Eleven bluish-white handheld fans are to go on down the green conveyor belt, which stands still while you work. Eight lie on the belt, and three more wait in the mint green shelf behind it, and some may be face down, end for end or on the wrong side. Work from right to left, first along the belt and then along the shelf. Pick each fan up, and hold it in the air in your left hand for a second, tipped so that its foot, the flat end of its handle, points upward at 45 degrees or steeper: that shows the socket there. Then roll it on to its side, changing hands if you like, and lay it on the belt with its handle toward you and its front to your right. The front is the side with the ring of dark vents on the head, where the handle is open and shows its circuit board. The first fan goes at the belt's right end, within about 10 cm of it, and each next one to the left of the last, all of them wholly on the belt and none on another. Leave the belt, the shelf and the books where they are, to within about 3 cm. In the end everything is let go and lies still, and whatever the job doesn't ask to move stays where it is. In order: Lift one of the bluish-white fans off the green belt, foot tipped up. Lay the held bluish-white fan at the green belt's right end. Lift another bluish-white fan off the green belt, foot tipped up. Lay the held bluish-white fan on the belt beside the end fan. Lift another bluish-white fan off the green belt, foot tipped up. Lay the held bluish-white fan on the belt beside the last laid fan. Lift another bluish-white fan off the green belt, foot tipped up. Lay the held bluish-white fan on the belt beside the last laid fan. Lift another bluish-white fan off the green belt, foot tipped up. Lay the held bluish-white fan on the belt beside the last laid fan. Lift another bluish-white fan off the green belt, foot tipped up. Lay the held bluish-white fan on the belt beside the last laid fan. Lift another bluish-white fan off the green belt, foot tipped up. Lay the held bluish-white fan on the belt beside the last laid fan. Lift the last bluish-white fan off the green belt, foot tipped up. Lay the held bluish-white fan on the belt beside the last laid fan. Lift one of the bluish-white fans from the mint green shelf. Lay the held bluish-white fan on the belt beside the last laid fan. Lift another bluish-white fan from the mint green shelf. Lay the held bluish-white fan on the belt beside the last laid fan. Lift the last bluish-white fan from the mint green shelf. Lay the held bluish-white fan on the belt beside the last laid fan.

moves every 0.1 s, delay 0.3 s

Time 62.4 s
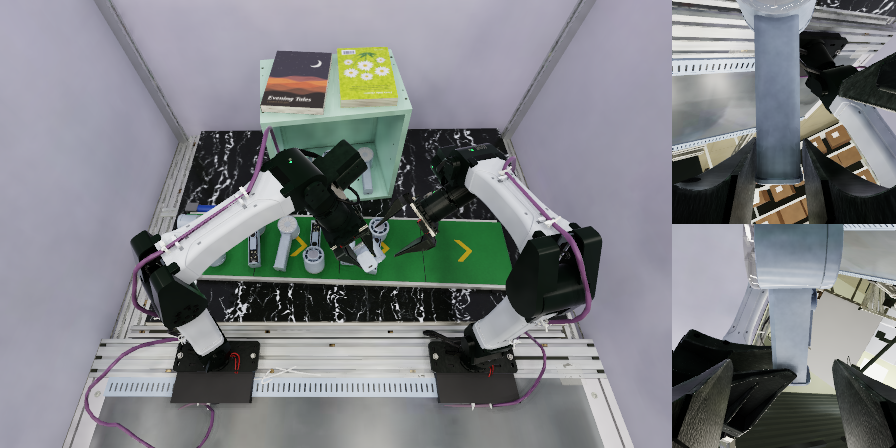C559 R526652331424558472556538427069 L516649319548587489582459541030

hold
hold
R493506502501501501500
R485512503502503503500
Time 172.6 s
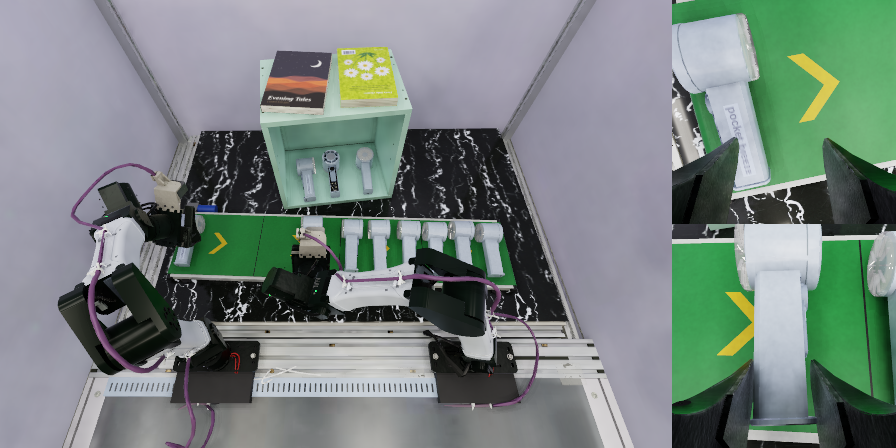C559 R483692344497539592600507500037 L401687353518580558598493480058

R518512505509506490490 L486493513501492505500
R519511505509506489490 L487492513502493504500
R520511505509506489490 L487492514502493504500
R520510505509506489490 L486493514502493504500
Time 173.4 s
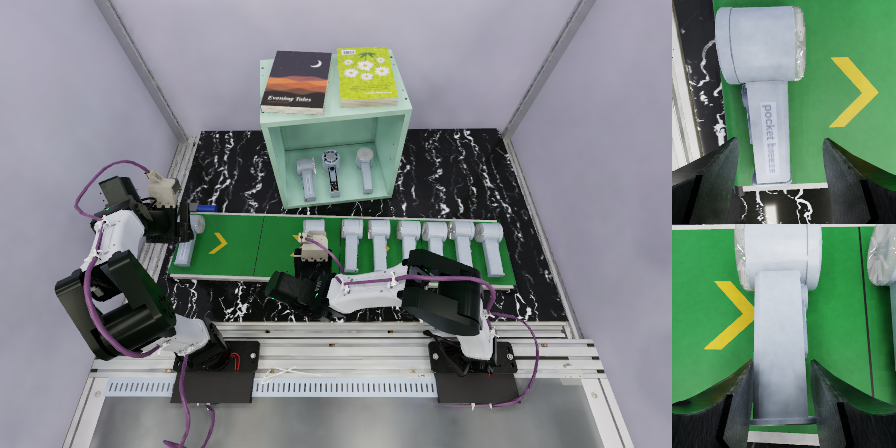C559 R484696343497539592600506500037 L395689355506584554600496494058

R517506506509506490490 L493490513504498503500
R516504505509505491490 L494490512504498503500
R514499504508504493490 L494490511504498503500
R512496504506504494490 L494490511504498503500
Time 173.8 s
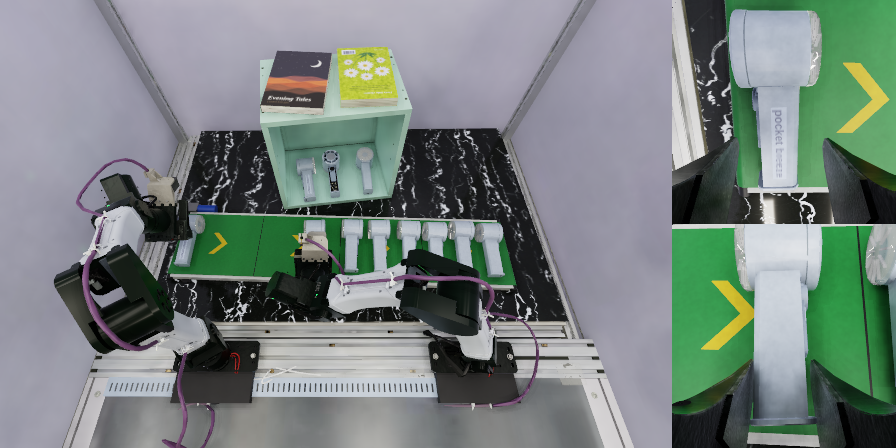C559 R484697344499538592600505500037 L393690356504585552600497497058

R508494504505503496490 L495491511504499502500
R505494503504503498490 L497493508503499501500
R502494502503502499490 L498497504
R501496501
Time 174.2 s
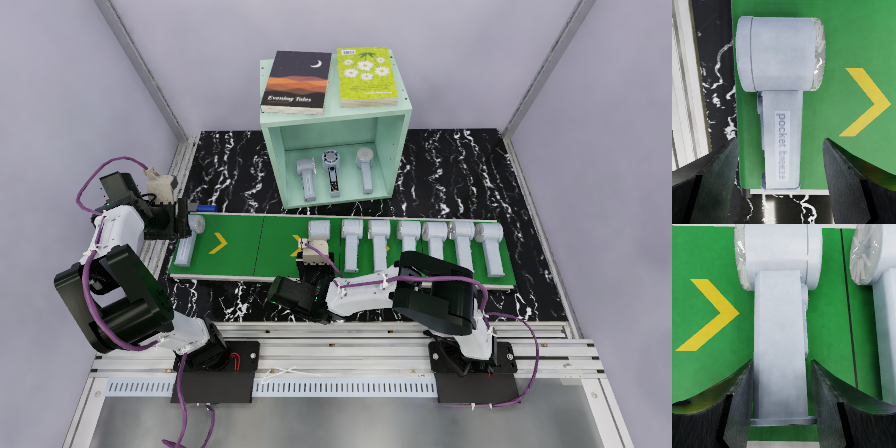C559 R487699344503534594600499497037 L392689357502585553600499498058

R499497500
R498498500
R497499500
R496498500
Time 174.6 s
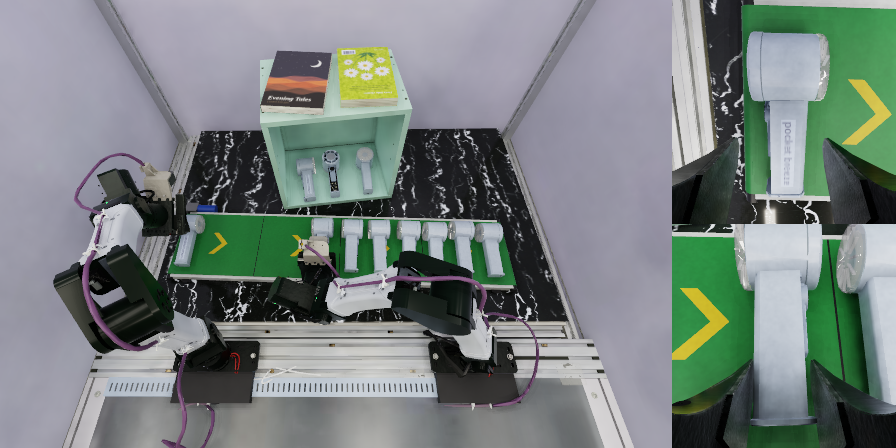C559 R489698345506531595600497495037 L391687359501583555600500499058

R496498500
R496498500
R497499500
R498500500
hold
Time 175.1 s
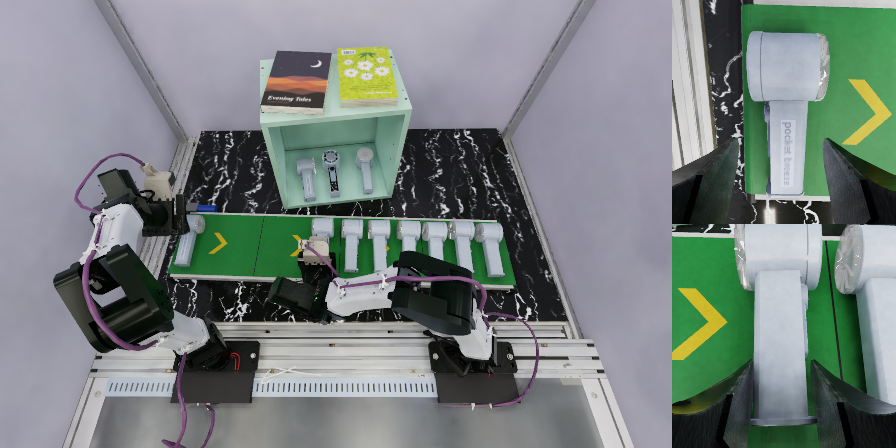C559 R489698345506531595600496495037 L391687359501583555600500499058

hold
L499506504502501501500
L497511509504502502500
R501503500 L498521508504502502500
R503506501499501501490 L501531504502502501500
R504508502 L504534499
R505510502 L504530499
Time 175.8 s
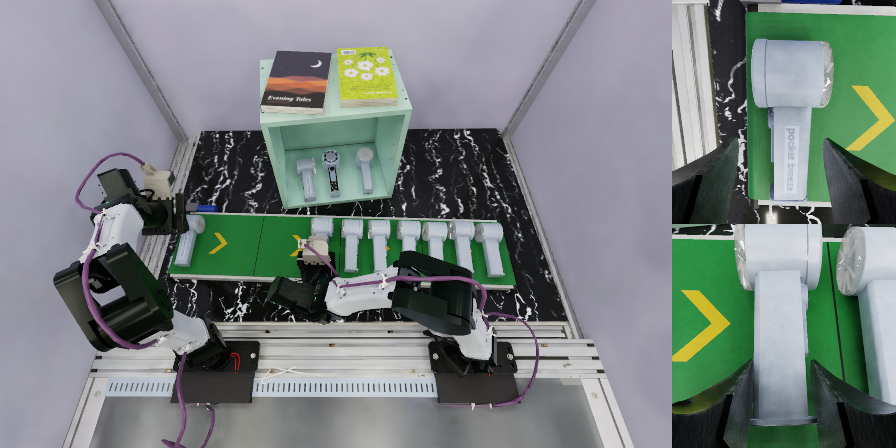C559 R489697345506531595600497495037 L390688361500582557600501499058

R505511502 L503522500501501500500
R505511502 L502518500
R505510502 L503515499500501500500
R506510502 L504515497
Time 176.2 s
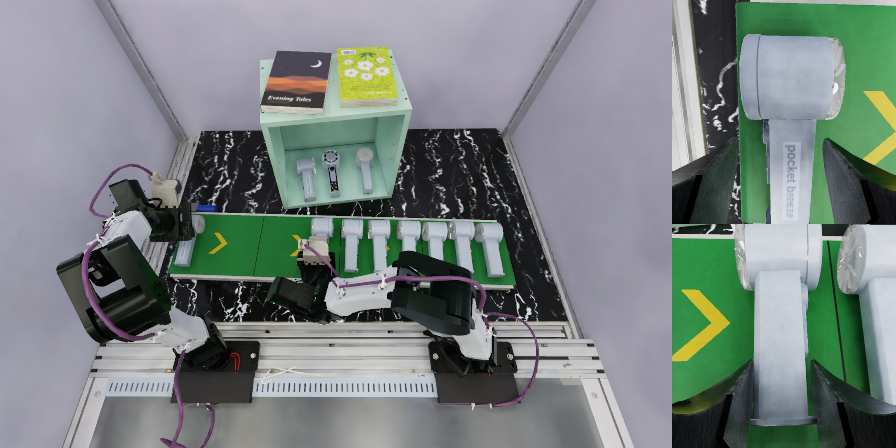C559 R488698345506531595600497495037 L391697360500583556600501499058

R506509501499501500522 L505512495498501499460
R507508501499501500522 L506510493498501499460
R507508501499501500521 L505508493498501499460
R507508501 L504508493498501499463
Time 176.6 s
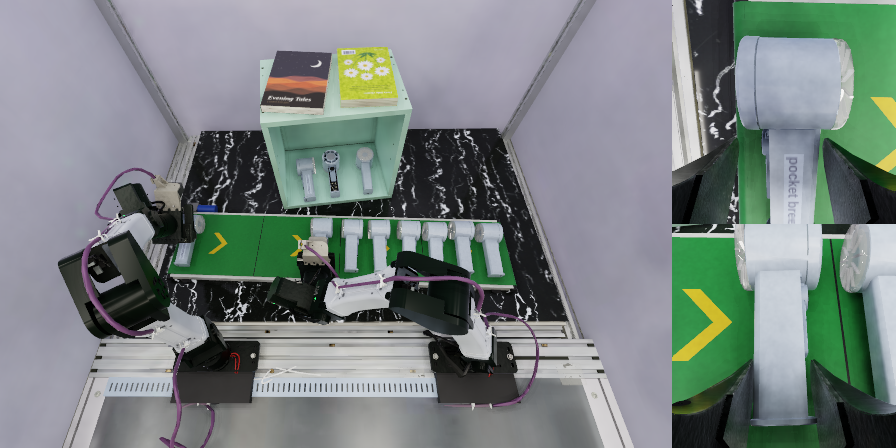C559 R488698345506531595600498495037 L391700361500582557600501499053

R507508501 L504508493498501499463
R507508500 L504508493498501499463
R507496499498499495500 L508499486495500497490
R507485499497498492500 L512491479491499494490
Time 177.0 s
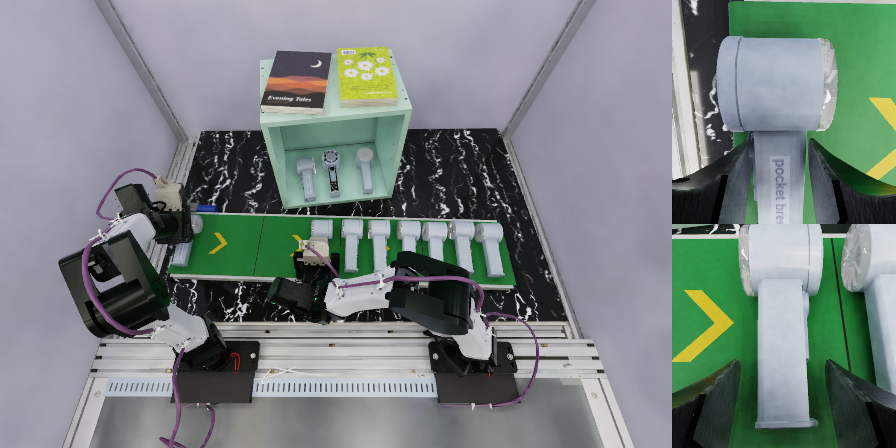C559 R488699345505530595600499494058 L391700361501582557600500498038

R497461500499494495500 L517470479490498491490
R487437502500490498500 L521450479490496489490
R477427504504483502500 L529447486491492485490
R471429504506477503500 L536450493493489482490
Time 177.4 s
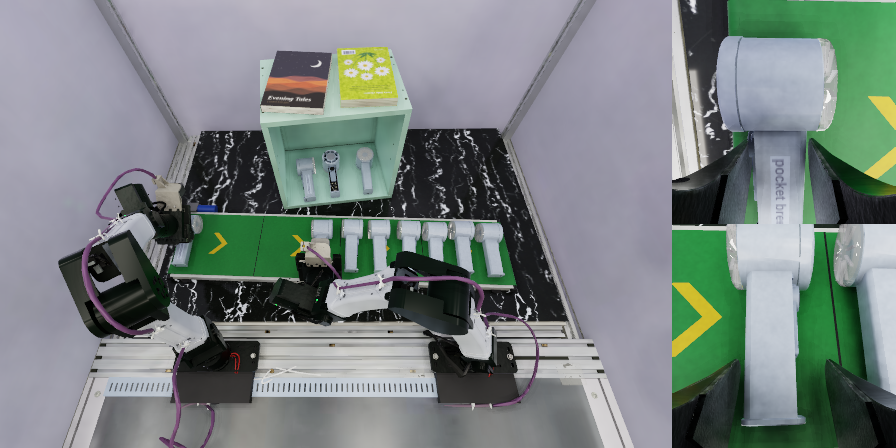C559 R490700345506531595600495495058 L392700360502584555600499498038

R473447503508473500507 L543465493491488478490
R477464501508470494507 L547476489489488475490
R477470501509468492508 L546479489488487474490
R475466500509467494500 L544479491488487473490
